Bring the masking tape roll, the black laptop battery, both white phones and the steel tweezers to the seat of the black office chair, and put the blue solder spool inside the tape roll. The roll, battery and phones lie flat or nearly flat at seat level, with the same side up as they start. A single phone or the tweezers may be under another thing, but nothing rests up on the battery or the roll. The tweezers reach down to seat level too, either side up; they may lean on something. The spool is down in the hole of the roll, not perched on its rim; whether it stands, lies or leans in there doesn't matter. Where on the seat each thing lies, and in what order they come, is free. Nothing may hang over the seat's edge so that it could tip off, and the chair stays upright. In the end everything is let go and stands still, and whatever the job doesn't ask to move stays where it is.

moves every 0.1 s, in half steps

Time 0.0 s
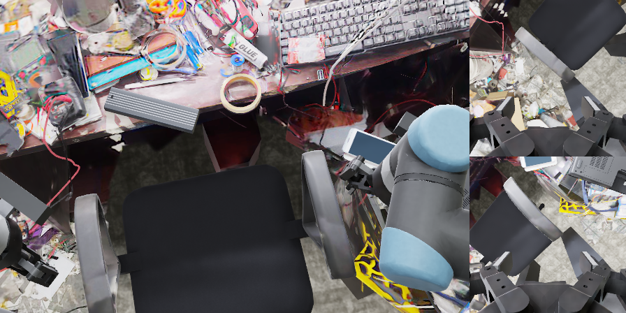C570 R555711307498600500583502445085 L420708287500600502583501444085

R504506509
R512520530500508500500
R526544562500516500500
R542572591499524502500
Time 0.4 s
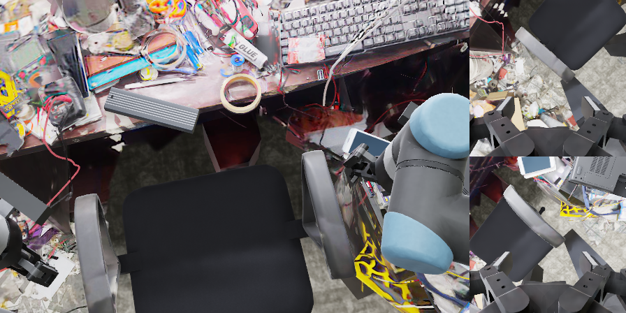C570 R558716315498600501580502440085 L420708287500600502583501444085

R553600612496528502500
R560626619496534502500
R565648619496538502500
R569666612497540501500
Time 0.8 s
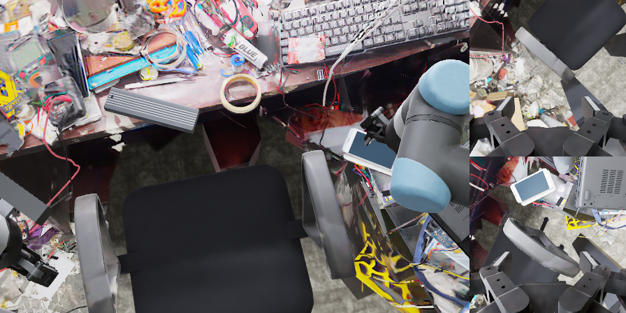C570 R570738337497600500565502424085 L420708287500600502583501444085

R566678597496540502500
R561684577496540502500
R554680559496536502500
R546666541496532502500
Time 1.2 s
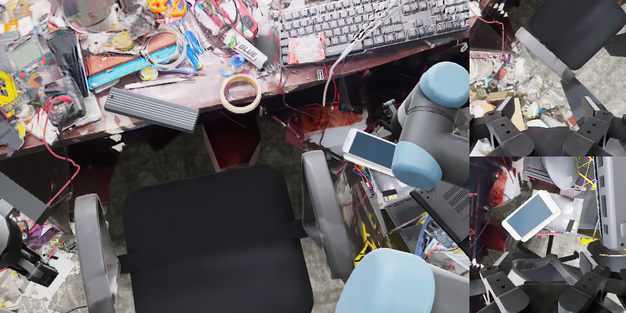C570 R581770352496600500545502411085 L420708287500600502583501444085

R535644523496528502500
R524612510497522501500
R513572501497514501500
R505534496497506501500
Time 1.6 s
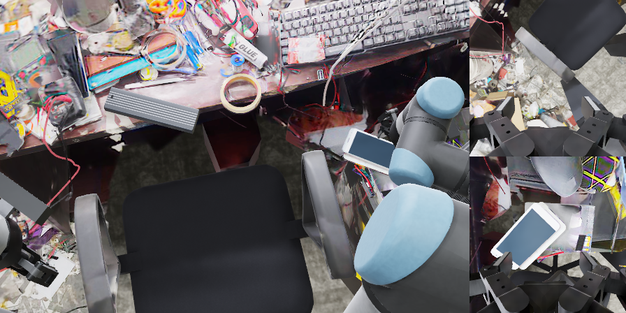C570 R585788355496600500534501406085 L420708287500600502583501444085

R500512493
R499506495
R499504495
R499504495
R499502495
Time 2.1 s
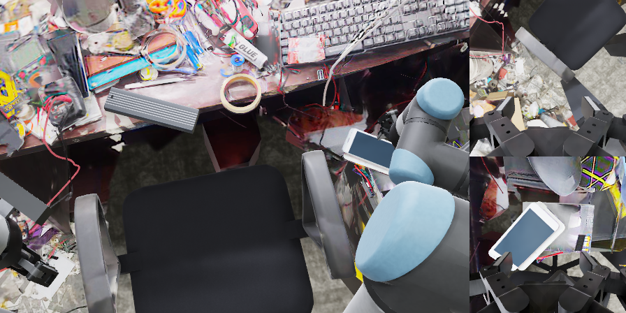C570 R585789355495600499533500406085 L420708287500600502583501444085

R499502497
hold
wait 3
R499508506500516500500
R497518512498532499500
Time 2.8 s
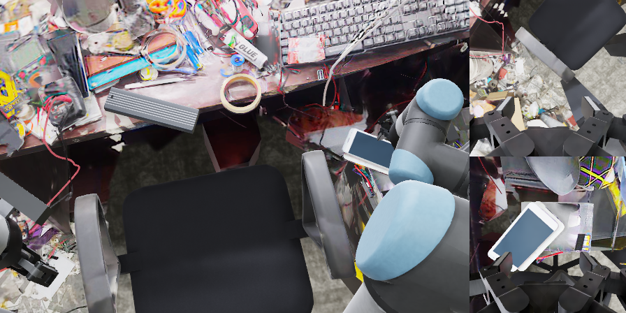C570 R585790355495600499528500404085 L420708287500600502583501444085

R496524519498544499500
R495522520498544499500
R494522522498544499500
R494522522498544499500
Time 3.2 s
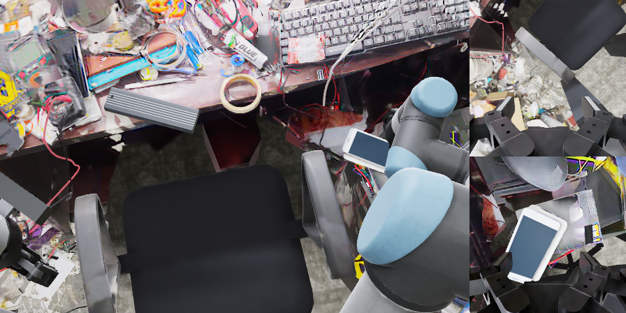C570 R584794358495600498503498400085 L420708287500600502583501444085

R493522524500542500500
R494522522500542500500
R493522524500542500500
R492524521498544499500
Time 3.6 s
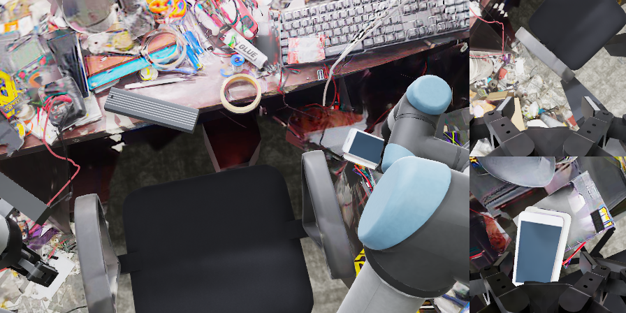C570 R584799361495600499471497404085 L420708287500600502583501444085

R493524519498534499500
R494524515500522500500
R496524511500508500500
R496524507
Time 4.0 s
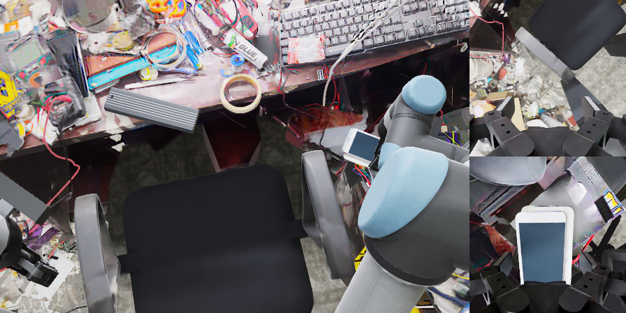C570 R583803363495600498459496409085 L420708287500600502583501444085

R496522502
R496518500
R495516497
R491516495
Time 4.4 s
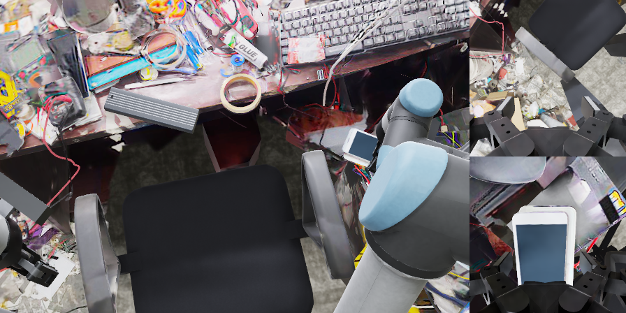C570 R583806363495600498459497409085 L420708287500600502583501444085

R493512496
R494510499
R496506500500500500495
R496504500500500500495
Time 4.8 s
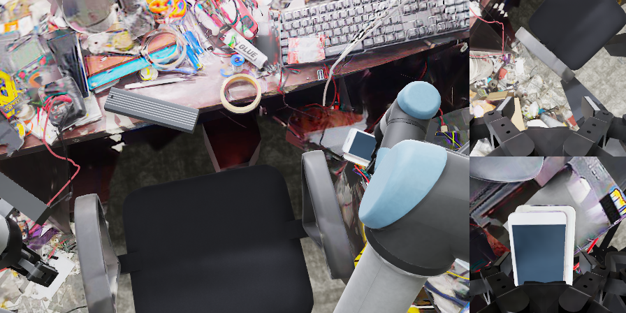C570 R583808363495600498458497409082 L420708287500600502583501444085

hold
hold
hold
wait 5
R500502500500500500460
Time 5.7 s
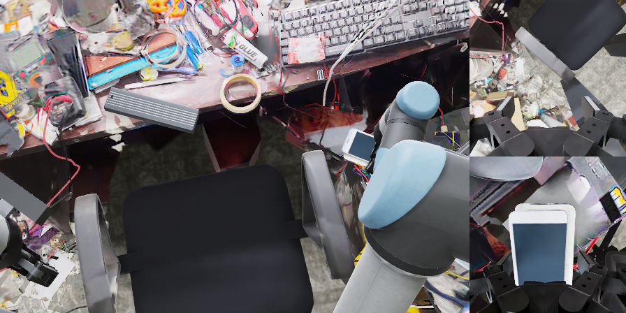C570 R582808363495600498459497409079 L420708287500600502583501444085

R500500500500500500460
R500500500500500500460
R500500500500500500460
R500500500500500500460
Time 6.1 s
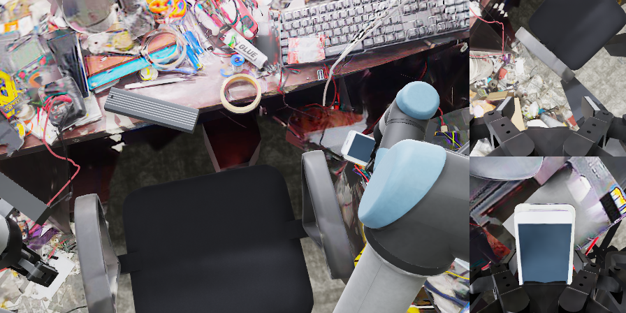C570 R582808363495600498459497409069 L420708287500600502583501444085

R500500500500500500460
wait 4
R500472500
R500444500
R500408500
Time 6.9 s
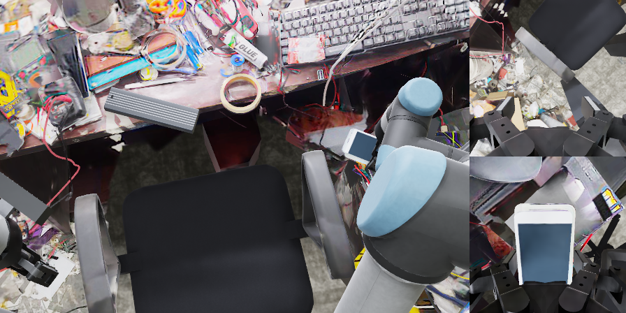C570 R582802362495600498459496409069 L420708287500600502583501444085

R502390501
R489378496503504499490
R477378489503508499490
R451394474504520498490
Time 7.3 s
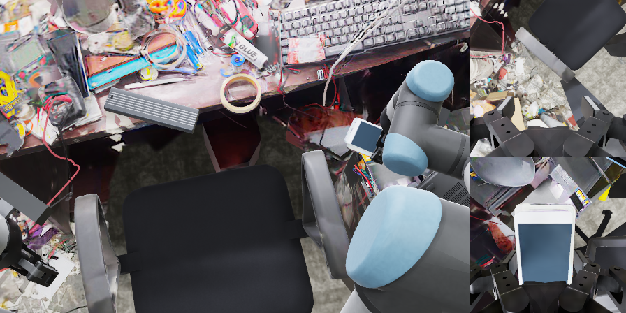C570 R580785361495600498457496410069 L420708287500600502583501444085

R433410461502530497490
R417424452502536497490
R416426449501536498490
R415426448501534498490
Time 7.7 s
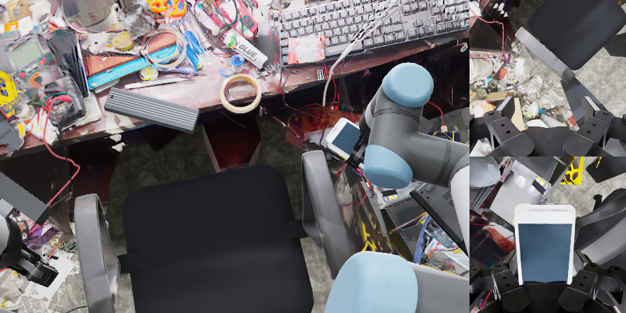C570 R564769351496600499437497422069 L420708287500600502583501444085

R416426446501534498490
R415428448501534498490
R416430446501536498490
R416430446501536498490
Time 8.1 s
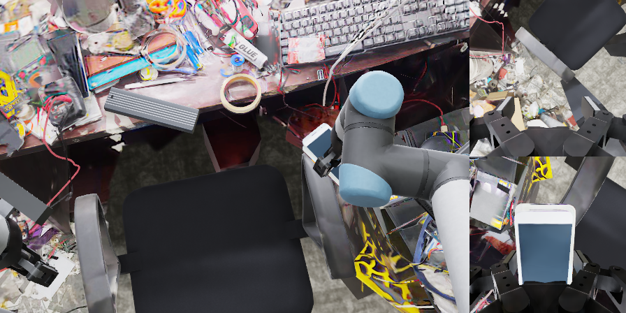C570 R550758342497600499423497436069 L420708287500600502583501444085

R416428446501536498490
R416428446501534498490
R416428446501534498490
R415428448502534497490
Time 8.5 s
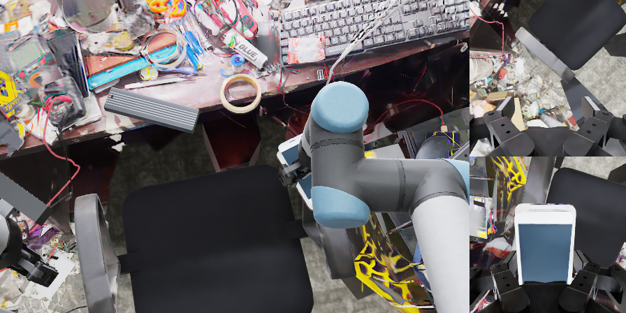C570 R532745330498600499410498457069 L420708287500600502583501444085

R415426448502536497490
R415426448502536497490
R415424448501534498490
R445450470503522499490
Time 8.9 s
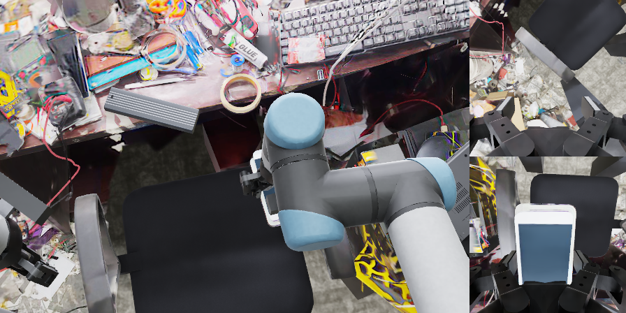C570 R517733320500600499403500477069 L420708287500600502583501444085

R478474490503508499490
R502492504
R501492503
R500492504
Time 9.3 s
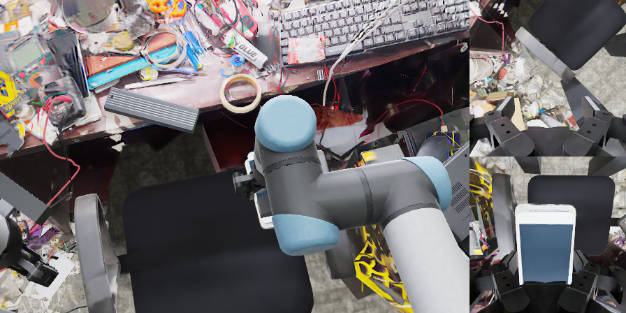C570 R516732320500600499402500479069 L420708287500600502583501444085

R500492504
R501494503
R501496503
R501496503
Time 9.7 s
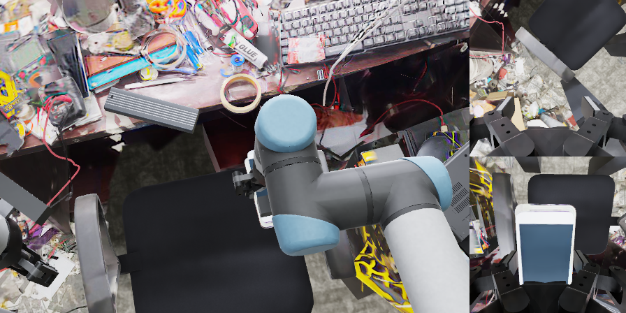C570 R516731320500600500402500479069 L420708287500600502583501444085

hold
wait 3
R496506502
R485524510
R465552521
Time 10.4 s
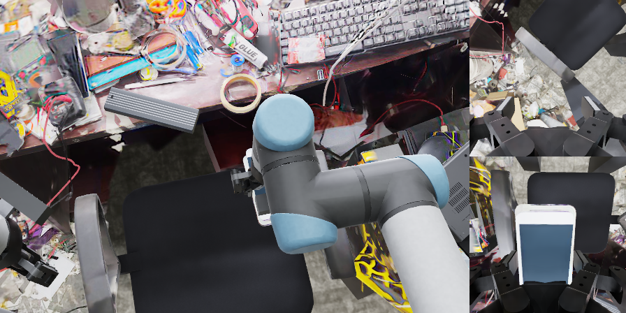C570 R515732321500600501402500479069 L420708287500600502583501444085

R443586527
R424614527
R410640519
R398662508
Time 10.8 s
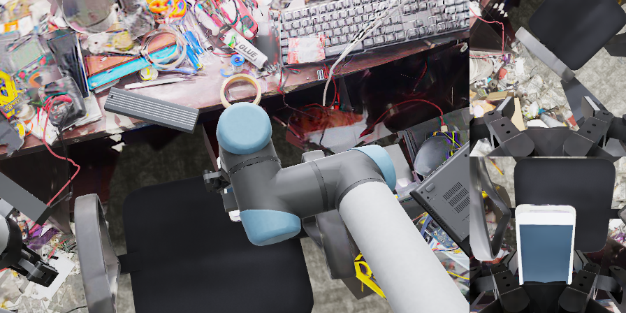C570 R500753327500600501402500479069 L420708287500600502583501444085

R390680489
R388694469
R392702446
R400704425
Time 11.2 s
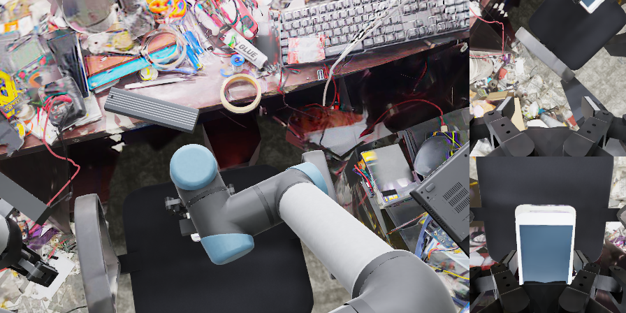C570 R482783324500600501402500479069 L420708287500600502583501444085

R414700406
R429690391
R446676383
R462656383
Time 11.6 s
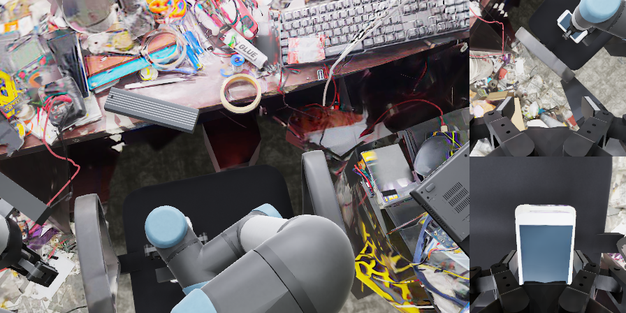C570 R467821304500600501402500479069 L420708287500600502583501444085

R478634390
R489608403
R496580424
R500550449
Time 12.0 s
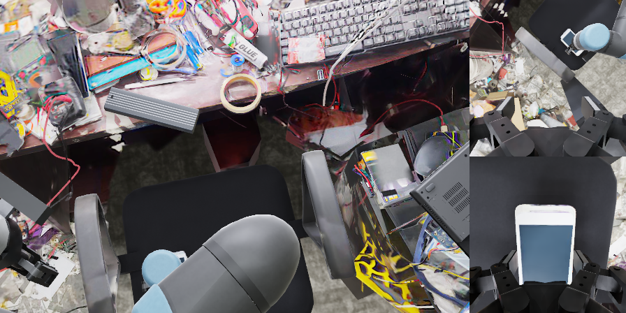C570 R464838290500600501402500479069 L420708287500600502583501444085

R504524473
R506510485
R506506490
R505506491
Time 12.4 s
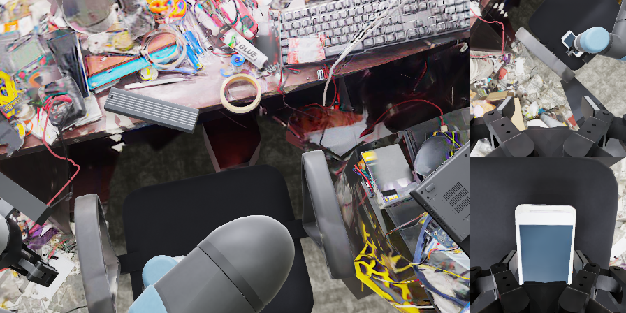C570 R464840288500600501402500479069 L420708287500600502583501444085

R505506491
R503504495
R500502496
hold
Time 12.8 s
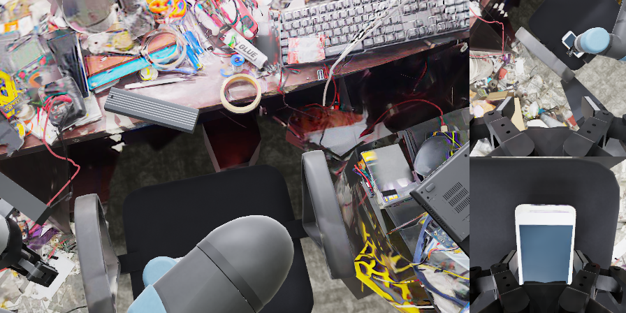C570 R464841287500600500402500479069 L420708287500600502583501444085

hold
R500504500
R500506500
R500508500
R499508502
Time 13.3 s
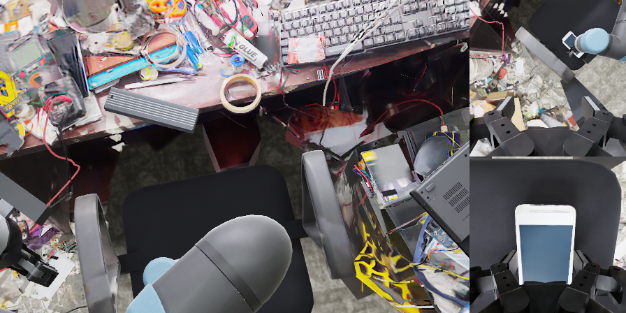C570 R464842287501600500402501479069 L420708287500600502583501444085

R499508502
R498508503
R498504503499500502516
R498502503499500502516
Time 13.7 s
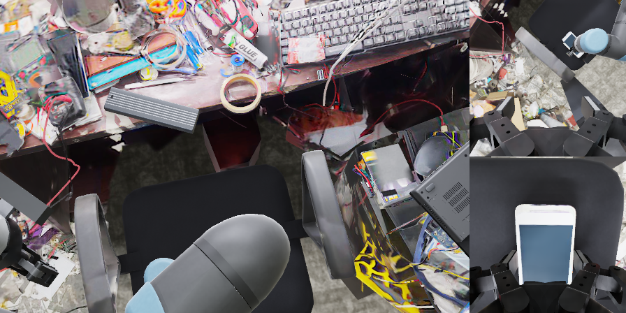C570 R464843287500600500402500479072 L420708287500600502583501444085

R498498503500500500516
R498498503502500501510
hold
R498498503
